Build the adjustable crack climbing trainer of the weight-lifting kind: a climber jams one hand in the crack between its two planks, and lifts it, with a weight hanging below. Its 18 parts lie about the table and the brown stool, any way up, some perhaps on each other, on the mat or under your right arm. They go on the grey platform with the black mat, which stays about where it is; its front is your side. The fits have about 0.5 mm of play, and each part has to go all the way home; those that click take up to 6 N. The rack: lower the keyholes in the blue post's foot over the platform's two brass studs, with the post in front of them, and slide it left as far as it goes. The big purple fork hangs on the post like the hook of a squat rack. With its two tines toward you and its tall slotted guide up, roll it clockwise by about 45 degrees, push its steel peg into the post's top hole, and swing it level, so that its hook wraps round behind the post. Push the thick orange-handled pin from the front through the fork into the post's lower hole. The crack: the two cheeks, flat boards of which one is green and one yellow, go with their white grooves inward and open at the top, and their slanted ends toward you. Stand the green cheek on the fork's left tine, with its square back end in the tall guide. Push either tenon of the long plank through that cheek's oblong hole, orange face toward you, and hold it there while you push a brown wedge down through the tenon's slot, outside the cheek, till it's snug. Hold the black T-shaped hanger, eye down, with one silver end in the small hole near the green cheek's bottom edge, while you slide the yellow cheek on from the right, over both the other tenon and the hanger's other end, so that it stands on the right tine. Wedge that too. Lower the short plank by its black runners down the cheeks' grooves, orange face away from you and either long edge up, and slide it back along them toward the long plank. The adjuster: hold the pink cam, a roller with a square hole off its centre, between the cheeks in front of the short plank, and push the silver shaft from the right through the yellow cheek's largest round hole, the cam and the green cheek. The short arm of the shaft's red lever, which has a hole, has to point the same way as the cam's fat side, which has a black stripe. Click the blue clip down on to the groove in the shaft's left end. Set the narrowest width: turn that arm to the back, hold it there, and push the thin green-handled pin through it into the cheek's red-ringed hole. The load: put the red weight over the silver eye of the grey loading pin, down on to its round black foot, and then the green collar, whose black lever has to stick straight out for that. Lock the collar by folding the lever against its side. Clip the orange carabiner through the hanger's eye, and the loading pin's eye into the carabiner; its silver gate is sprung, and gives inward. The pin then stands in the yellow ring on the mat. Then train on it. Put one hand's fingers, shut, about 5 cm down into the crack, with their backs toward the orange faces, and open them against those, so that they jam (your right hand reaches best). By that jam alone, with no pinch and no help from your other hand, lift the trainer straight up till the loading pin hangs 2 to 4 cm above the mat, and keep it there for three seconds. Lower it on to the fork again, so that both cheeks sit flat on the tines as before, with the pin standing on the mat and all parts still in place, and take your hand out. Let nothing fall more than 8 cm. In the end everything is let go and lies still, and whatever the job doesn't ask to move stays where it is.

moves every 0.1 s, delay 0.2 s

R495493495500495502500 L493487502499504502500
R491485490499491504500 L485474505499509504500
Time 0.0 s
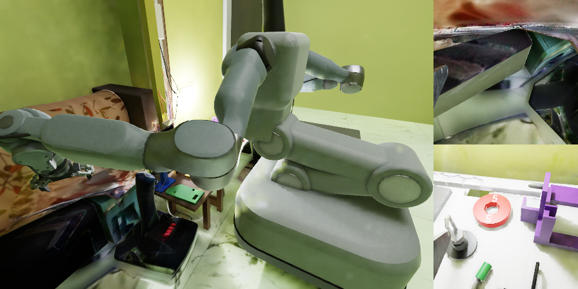C527 R522596560420557518522500597102e657541497 L386598379469581549585501553102e498543330

R490483490499489505500 L480466506499511505500
R494490495500493503500 L487480502499506502500e485471496
R494490494500492503500e502493516 L491480504498507502500e487468495
R491484488500489504500e501493521 L493477507497511503500
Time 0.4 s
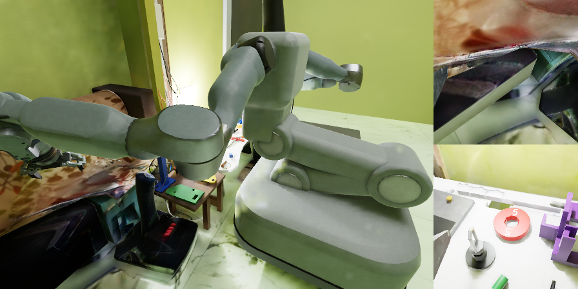C527 R518591556415553508511503599102e657540501 L381589382470580552590505543102e492536330

R491484488500488503500 L491471510498511504500
R489485486500487504500 L496472513498512504500
R487485485501486504500 L502472517497514504500
R490488488501489503500 L503477515497511504500
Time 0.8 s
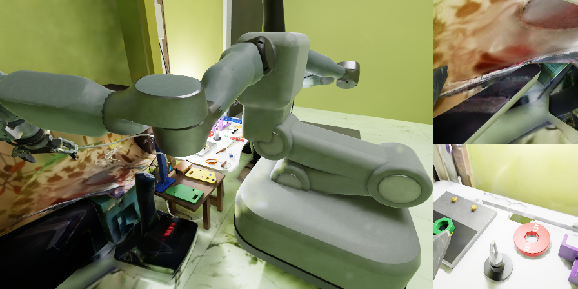C527 R514584550412547492492503600102e657538510 L378577386475580554596511527102e486523329

R489490487502489503500 L509481517497511503500
R487491484502487503500 L517482522497514502500e497484501
R487493485501487502500 L515481521498513503500
R489496488501488501500 L519486520498511502500
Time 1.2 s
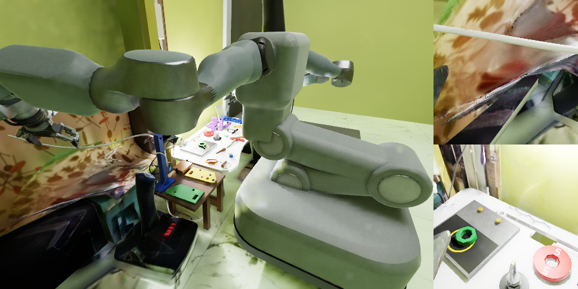C527 R510580545413544479477501597102e655538518 L381570392480581555598516512102e484516329

R490497488502488501500 L525490521497512502500
R490497486503488501500 L528487524497513502500
R491499487503488500500 L530490522497512501500e502503499
R493501488504488499500 L532493519497511501500
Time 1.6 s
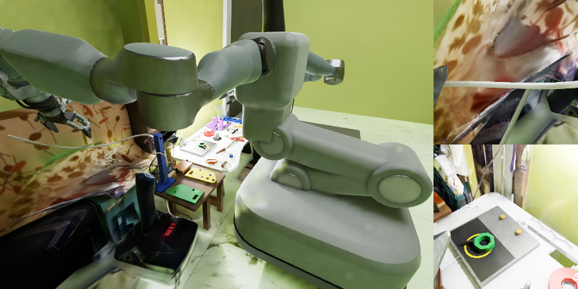C527 R506578539417543465460498592102e651538531 L390564400488583554598518494102e483515330

R493501490504488499500 L534498518497511500500
R495501493502492500500 L522498513499507500500
R497502496503493499500 L522499509498506500500
R497504494504490498500 L530501509497507499500e507495496
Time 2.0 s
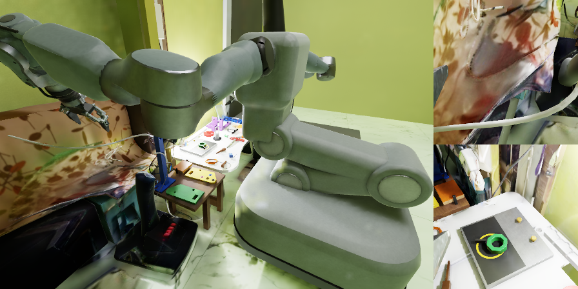C527 R503578534424546454446494584102e646535543 L402562408495585552596519479102e484517329

R496504494505488498500 L537502512496509498500
R498504497503493499500 L525503508497506499500
R499505500504494498500 L525505507497505499500
R500507500505491497500 L531506508497505498500
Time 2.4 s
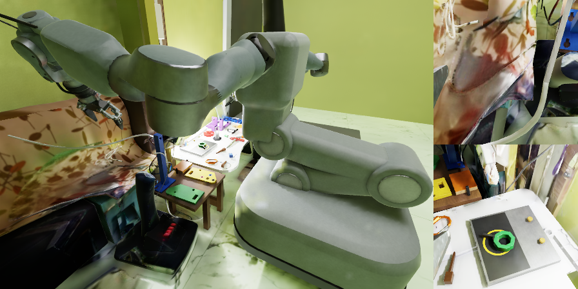C527 R501579532431550447435491575102e640531552 L413562411501587549594517469102e487515328

R499507502506489497500 L537506510497506497500
R500506503504493498500 L525504506498504498500
R502506506505494497500 L524506507498503498500
R504508508506493496500 L530507509498503498500
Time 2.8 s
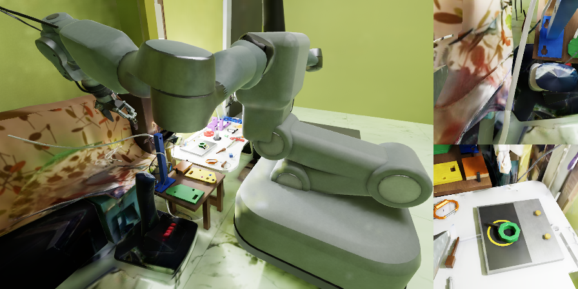C527 R501581532440555443426488566102e634525560 L424564415506589546592513462102e490514326

R503507510507492495500 L536508512497505497500
R502505507505494496500 L524505508498504498500
R504504511506495496500 L524506509498503498500
R508506516507494495500 L529507511498502498500
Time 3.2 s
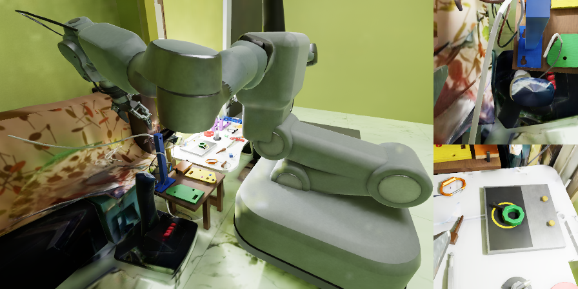C527 R502583534449563442419488558102e629520566 L435566418511590543590509458102e492513325

R507504520508494495500 L535509514498503498500
R504502514506496497500 L524506509499502498500
R506499515506497496500 L524507510499502498500
R511499521508496493500 L528508513498501498500
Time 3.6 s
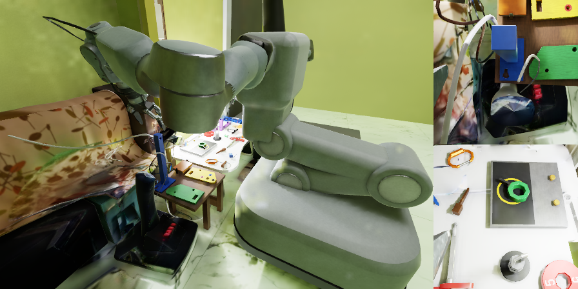C527 R505585540458571444414488550102e625515570 L446568422515590540589506455102e493513325

R511497526510496493500 L535510516498502497500
R507497517506498496500 L523507511
R509493517506499496500 L523507511499502498500
R515491524509499493500 L527508515499501498500
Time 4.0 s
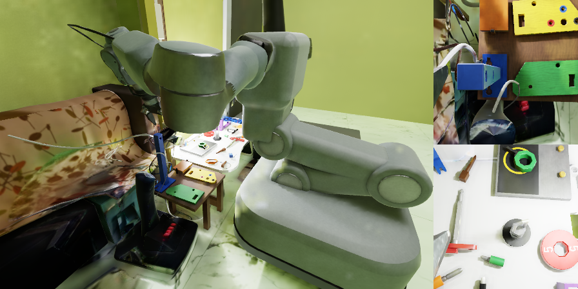C527 R510585547467580450411491544102e623513572 L456571427518591538589502454102e493513325

R514488527509500494500 L532509517498502497500
R509491518506500496500 L523507512
R509491514505501497500 L511503505
R510490513505501497500 L503501501
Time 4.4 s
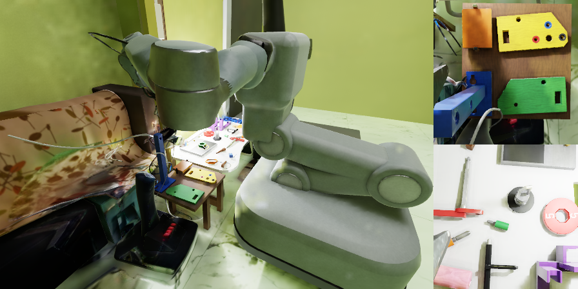C527 R516582556475588460409494542102e623514571 L467574433521591536588498452102e491513326

R508489511504501497500
R507491509503501497500 Le501494499
R505493508503501498500 Le501494499
R504494507503501499500
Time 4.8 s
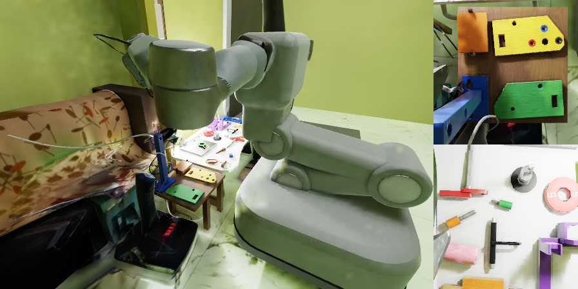C527 R519579560479591465410496543102e623514571 L467575434521591536588498452102e491512326

R504495505
R504497504501500499500
R504497504501500498500
R503497504502501498500
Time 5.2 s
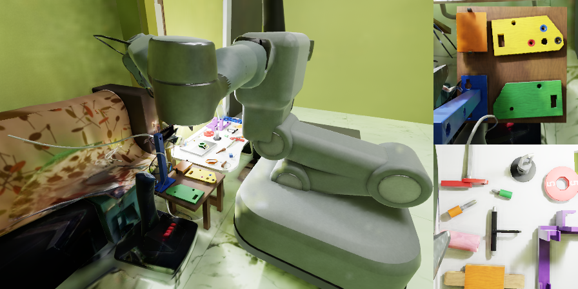C527 R521577563480593468410496543102e624514571 L468575433522591536588498452102e491511326

R504497504
R503499502
hold
hold
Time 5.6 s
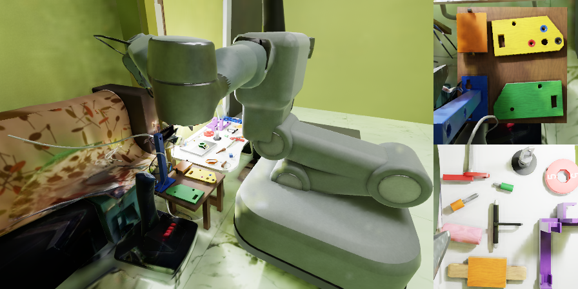C527 R522575565482594470410497544102e624511571 L468575434522591536588498452102e491511326

hold
hold
R497508487500498500500 L497512492500502500500
R494516475500496501500 L493523484500505500500
R496520466499495500500 L491529479500505499500
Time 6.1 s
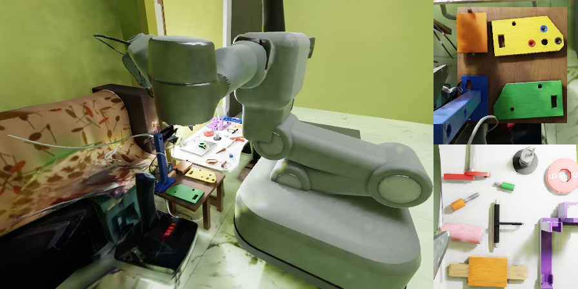C527 R522576564481594470410496544102e624511571 L467575433522591536587499451102e491511326

R499513478500497500500 L494518487
R495506477500496500500 L505508503499504499500
R489502470500494501500 L513503516499509500500
R488502463499493501500 L517502522500511500500
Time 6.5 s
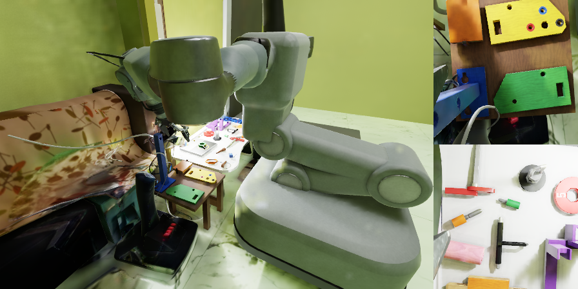C527 R520581555482593469408495540102e623510572 L465583429524591535584498445102e492510325

R486495466499493500500 L517497524500508500500
R485488470500493499500 L518491525500506500500
R482484472501492500500 L518487527500506500500
R488490483500495501500 L510491517500504500500
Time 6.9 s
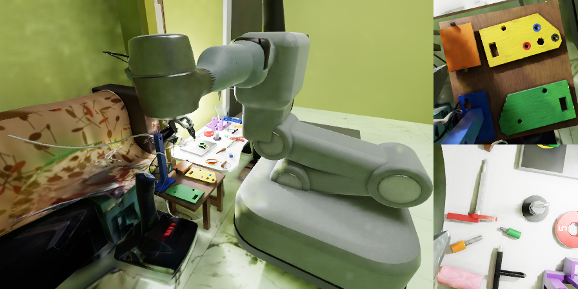C527 R515580542484593466405495532102e617507575 L472583438529591531576498435102e482510330

R487490484500496500500 L509490517500503501500
R483486479501495499500 L512486522500502501500
R480484477502493500500 L514485525500503501500
R486490485501495500500 L509490516
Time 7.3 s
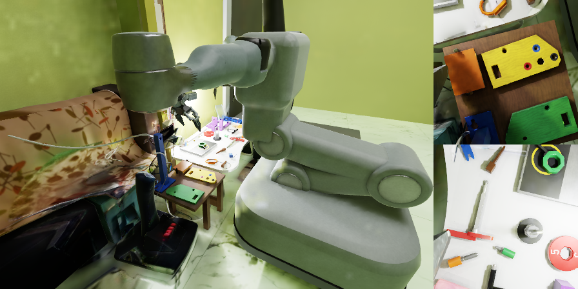C527 R509575533487593465403496525102e607504579 L477578446531590529573498431102e473509336

R488499489 L507491513500502500500
R488504489501498499500 L507491513
R490506488501497499500 L505491513500501501500e488487512
R492505491 L504493510e492485509
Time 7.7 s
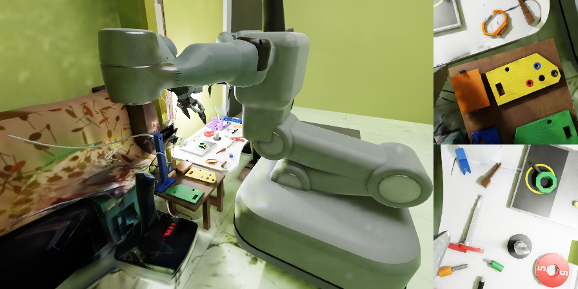C527 R503573526489593466402495519102e596499582 L482574453532590528570497429102e466507342

R494504493500498499500e486486501 L503495507
R496503494e487485500 L503496505500501500500
R496503497 L502497504
R497503497501499499500 L501497505
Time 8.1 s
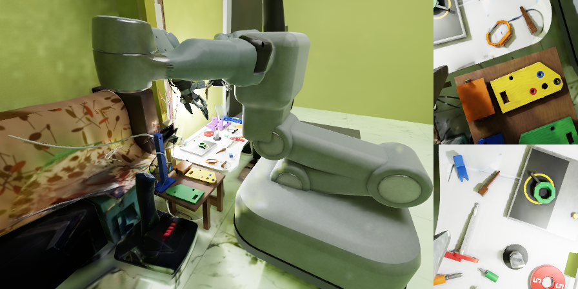C527 R500574522491593465401496516102e589496583 L484571457532591528570498428102e462503346

R497503496 L501496505e496488506
R497503496 L501496505e497486506
R497502496 L500498503
R498501498e494491499 L499499501
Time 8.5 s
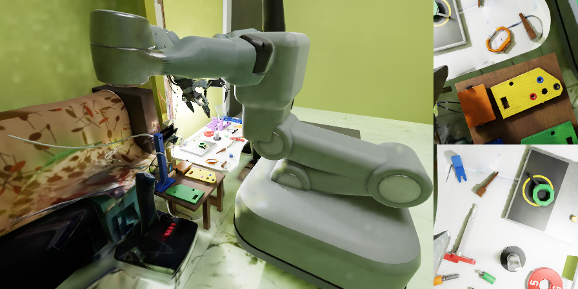C527 R498575521492594466401496515102e586493583 L485570459532590528569498428102e460501348

Re496492499
hold
hold
hold
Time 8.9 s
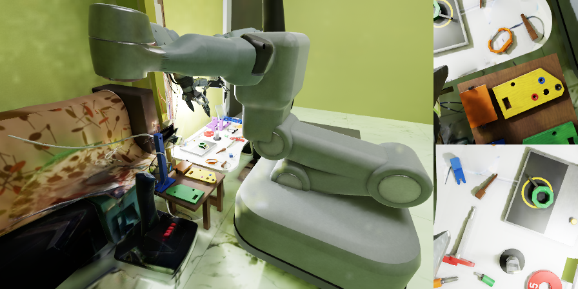C527 R497575520492594466401497515102e584491583 L485570460532590528569498428102e460500349

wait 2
R498512510501501499486 L502505507504504503500
R496523520501503499486 L503509514507508506500
R496526522501504499490 L507511513507509506500
R496526522501504499500 L507511513508508506500
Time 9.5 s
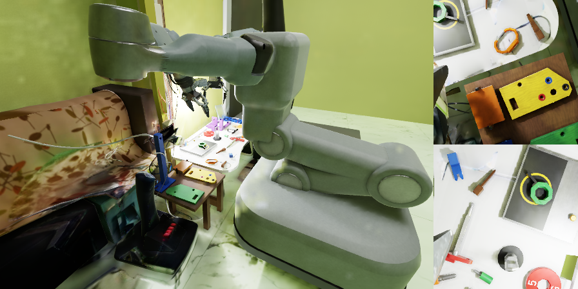C527 R497578523492594467401497515094e584492583 L485571462530590531567503426102e460500349

R496527523501505499500 L508512514509508506500
R497527523501505499500 L508511513508508506500e499497502
R497527523501505499500 L508511513508508506500e498496503
R496527524501505499500e494502501 L507511514508509507500
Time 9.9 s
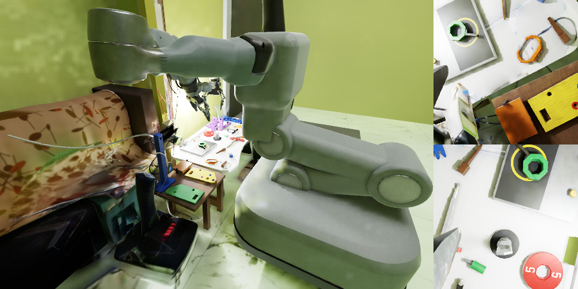C527 R494589532491595469402497521088e583494584 L486575468525589539557519420102e458501350

R496526523501504498500e493501501 L508511513508508506500
R496526523501504498500 L508511513508508505500
R495528524501505499500 L508512513508509506500
R497527523501505499500 L508511513508508506500
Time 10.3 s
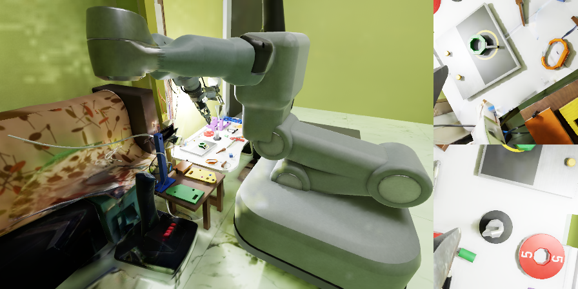C527 R492599541490595471404498526088e582496584 L488579475520586547545534418102e457501351

R497527523501504499500 L510511513508508505500
R496528524501504499500 L509512514508509505500
R497527523502504498500 L509512513507508505500
R496527523502505498500 L508511513508508505500
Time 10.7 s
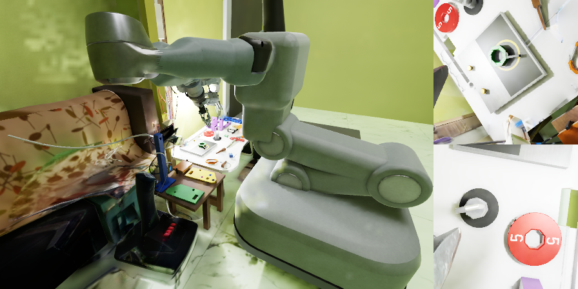C527 R490610550489596473405498532088e578498585 L489583481518582555531548418102e456503353

R495527524501505499500 L508511514509509506500
R497527523501504499500 L507512512508508505500
R499516514 L508514515509509506500
R500505504 L508516519511510508500
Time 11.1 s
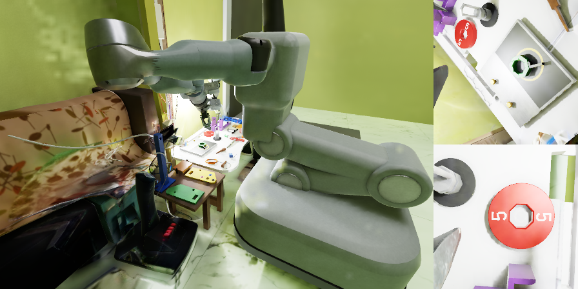C527 R488620559489596476407499538088e574501585 L491587487518576563516561422102e453505356

L510518520511511509500
L510518520511512509500
L510518520512512508500
L508519519511511508500e486506527
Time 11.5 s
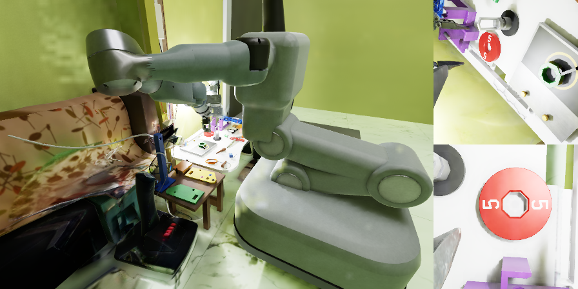C527 R488623561489597477408499539088e573502585 L494592496518567572496574433102e449509363

L507520519511511508500e485503532
L505518520512512510500
L504518518510510509500
L504516515508508507500
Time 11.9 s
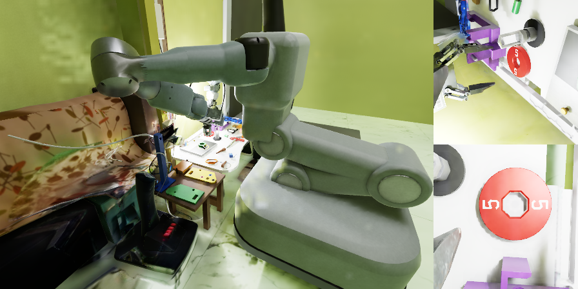C527 R488623561489597477408499539088e573502585 L497598505523555580475583450102e444512374

L504512513507507505500e491501529
L501508507504503503500e493493524
L500507505503503503500
L502506506504504503500
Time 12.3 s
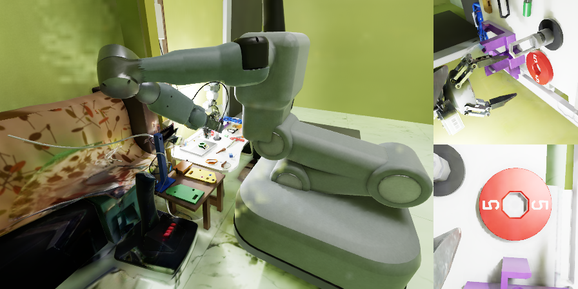C527 R488623561489597476408499539088e573502585 L499603511527548583462585463102e441515384

L502506506504504503500
L502505505503503502500e496496518
L502505505502502502500e496493521
L502505504502503503500
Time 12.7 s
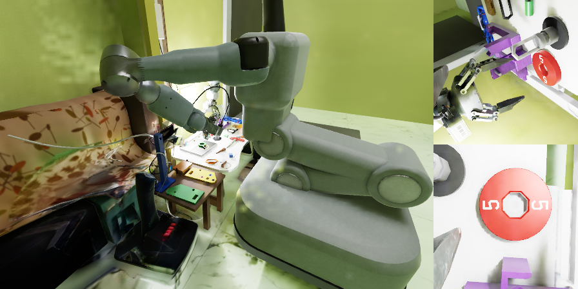C527 R488623561489597476408499539088e573502585 L499605513529545584457585470102e439515389

L501504504503503502500
L501503504503502501500
L501503502e499497510
L502501500e499495509
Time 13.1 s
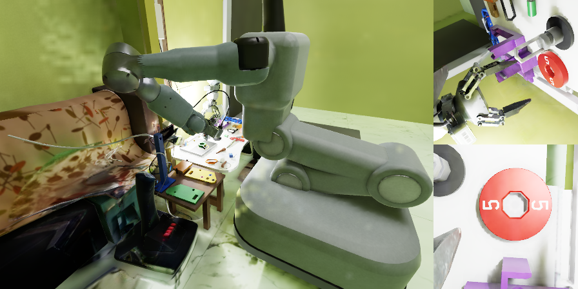C527 R488623561489597476408499539088e573502585 L500607515531543585453584475102e438514395

hold
hold
hold
hold
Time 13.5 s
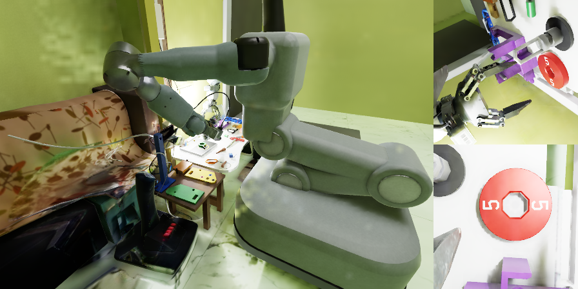C527 R488623561489597476408499539088e572503585 L500607515531542585453585476102e438513397

R499515496
R498529491
R500524493
R501517497
R498517499
R499515498
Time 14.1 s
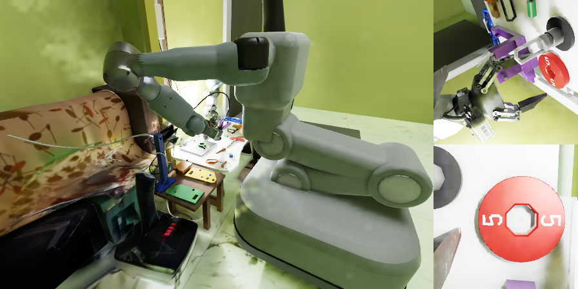C527 R488631558490597476408500539088e568505585 L500607515531542585453585476102e438513397

R500510499
R499505501499500500460
R500502501499500500460
R500500503500500500460
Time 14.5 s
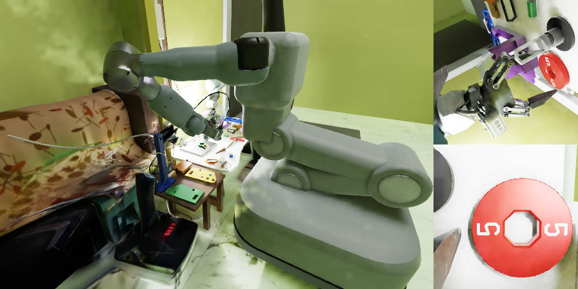C527 R487635557490596476408500539083e566507585 L500607515531542585453585476102e438513397

R500500502500500500460
R500500502500500500460
R500500502501500500460
R500496501
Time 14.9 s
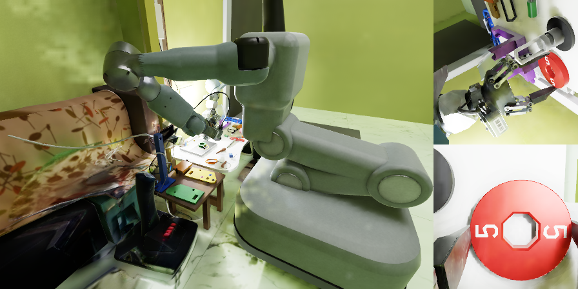C527 R487636557490596475408500538072e566508585 L500607515531542585453585476102e438513397

R500492501
R499482501
R499475503
R503464495500497501490
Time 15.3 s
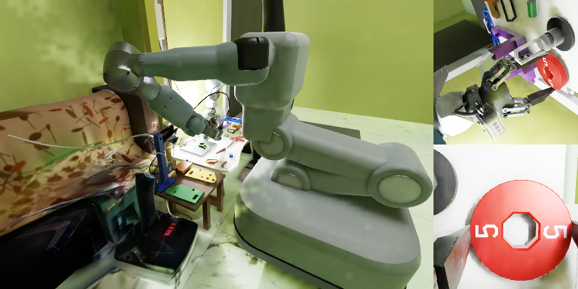C527 R487633557490597476408500538072e567506585 L500607515531542585453585476102e438513397

R509456487500494501490
R515457477500491501490
R519462472501488501490
R518480476500490500490
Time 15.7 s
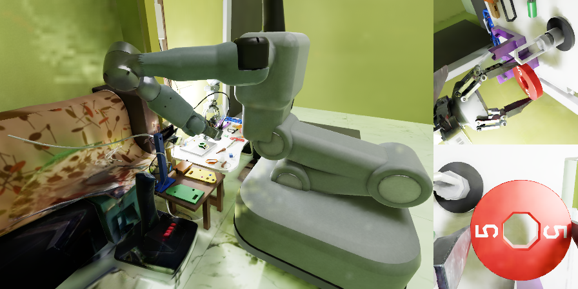C527 R490619554492597475406500533072e573501585 L500607515531542585453585476102e438513397

R513494483500494500490
R511502490501496500490
R508501492500496500490
R506501494500497500490
